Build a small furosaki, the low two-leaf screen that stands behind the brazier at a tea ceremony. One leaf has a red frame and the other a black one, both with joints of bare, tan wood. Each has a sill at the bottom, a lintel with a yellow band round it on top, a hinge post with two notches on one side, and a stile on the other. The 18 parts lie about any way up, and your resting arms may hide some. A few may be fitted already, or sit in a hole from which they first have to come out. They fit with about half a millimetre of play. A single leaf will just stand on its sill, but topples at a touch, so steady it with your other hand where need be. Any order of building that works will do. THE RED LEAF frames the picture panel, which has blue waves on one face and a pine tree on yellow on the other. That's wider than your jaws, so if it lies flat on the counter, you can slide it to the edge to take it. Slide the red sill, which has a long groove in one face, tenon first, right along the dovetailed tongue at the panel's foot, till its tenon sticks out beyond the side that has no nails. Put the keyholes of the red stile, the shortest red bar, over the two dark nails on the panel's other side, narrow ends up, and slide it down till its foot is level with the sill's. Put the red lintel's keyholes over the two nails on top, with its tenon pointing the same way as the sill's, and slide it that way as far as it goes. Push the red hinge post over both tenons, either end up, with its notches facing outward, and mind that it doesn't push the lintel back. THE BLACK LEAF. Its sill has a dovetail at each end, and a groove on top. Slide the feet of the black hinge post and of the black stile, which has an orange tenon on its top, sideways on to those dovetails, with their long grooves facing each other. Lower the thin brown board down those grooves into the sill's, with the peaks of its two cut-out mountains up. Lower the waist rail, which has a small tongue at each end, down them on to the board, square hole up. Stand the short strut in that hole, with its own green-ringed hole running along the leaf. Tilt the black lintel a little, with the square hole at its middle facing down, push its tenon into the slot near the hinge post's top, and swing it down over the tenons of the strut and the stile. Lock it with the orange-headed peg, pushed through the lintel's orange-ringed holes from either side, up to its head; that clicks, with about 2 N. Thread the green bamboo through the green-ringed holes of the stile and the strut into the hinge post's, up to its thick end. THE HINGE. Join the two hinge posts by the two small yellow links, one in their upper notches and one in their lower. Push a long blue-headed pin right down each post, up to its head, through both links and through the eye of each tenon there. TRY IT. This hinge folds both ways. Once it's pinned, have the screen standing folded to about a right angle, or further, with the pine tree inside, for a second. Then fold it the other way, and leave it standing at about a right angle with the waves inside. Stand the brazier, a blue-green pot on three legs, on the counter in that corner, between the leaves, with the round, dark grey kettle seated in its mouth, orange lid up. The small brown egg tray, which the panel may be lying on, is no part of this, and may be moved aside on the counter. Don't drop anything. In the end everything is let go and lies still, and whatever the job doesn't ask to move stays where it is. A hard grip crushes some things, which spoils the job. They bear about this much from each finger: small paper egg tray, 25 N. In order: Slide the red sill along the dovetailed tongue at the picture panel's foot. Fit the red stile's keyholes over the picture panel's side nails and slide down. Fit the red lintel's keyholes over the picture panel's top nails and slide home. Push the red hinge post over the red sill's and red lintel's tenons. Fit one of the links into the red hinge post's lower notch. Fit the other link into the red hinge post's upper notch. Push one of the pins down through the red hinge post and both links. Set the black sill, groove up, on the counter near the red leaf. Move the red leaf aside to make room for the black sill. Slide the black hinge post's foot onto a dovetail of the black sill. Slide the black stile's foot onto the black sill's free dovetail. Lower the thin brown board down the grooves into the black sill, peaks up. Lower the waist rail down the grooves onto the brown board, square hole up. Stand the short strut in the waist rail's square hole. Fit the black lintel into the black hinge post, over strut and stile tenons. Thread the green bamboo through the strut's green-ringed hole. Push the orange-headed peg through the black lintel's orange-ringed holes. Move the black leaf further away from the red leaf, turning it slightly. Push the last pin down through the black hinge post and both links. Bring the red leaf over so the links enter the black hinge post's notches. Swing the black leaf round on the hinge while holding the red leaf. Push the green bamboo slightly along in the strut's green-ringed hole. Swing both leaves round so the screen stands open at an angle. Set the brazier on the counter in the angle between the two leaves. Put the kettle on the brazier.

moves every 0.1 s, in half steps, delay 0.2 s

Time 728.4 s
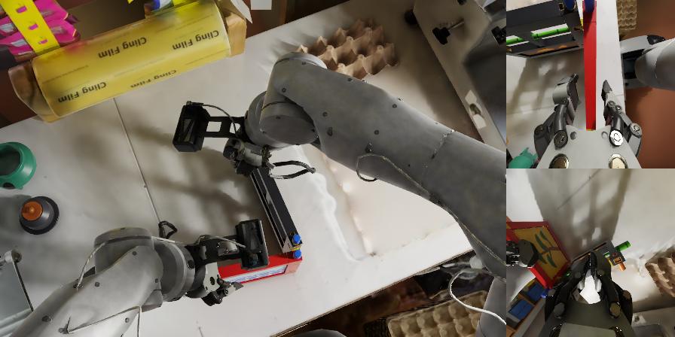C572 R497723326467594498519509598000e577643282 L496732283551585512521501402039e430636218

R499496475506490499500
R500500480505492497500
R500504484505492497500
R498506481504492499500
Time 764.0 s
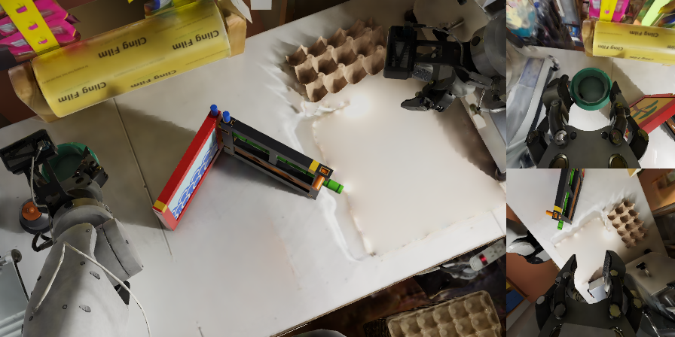C572 R563698348454588511518497598049e625656271 L428713324458557571586501551069e460626219

L499486504
L499488506
L499490504
L499492504
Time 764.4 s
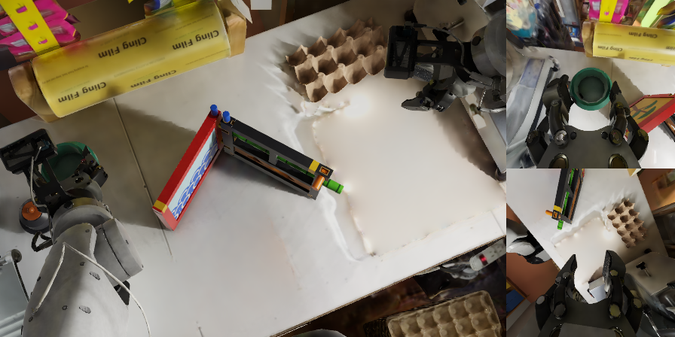C572 R563698348454588511519497598049e625656271 L428712325458557571586501551069e460626218

L500496502
hold
hold
hold
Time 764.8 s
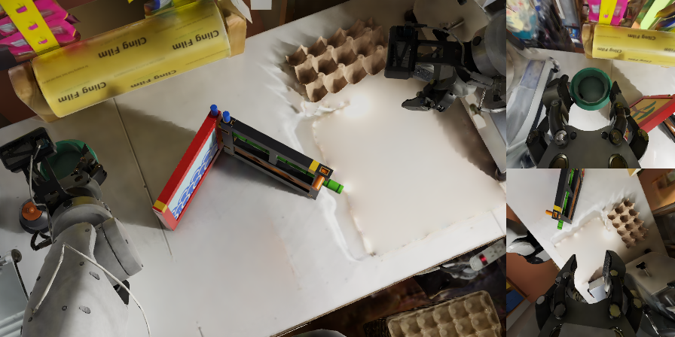C572 R563698348454588511519497598049e625656271 L428711325458556571586500551069e460625218

L511494498502508500490
L521486496502516500490
L522484493500518500490
L521484490500516500490
L514490491500512500490
L516490493500512500490
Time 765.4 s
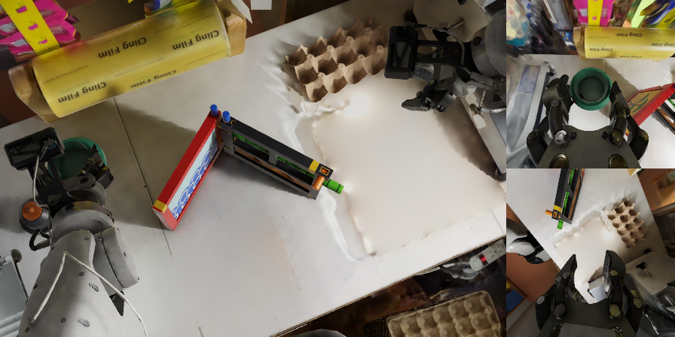C572 R563698348454588511518497598049e625656271 L432708325466555576591501541069e460624215

L518490492500516500490
L521486490500518500490
L521486490500516500490
L516488493500512500490
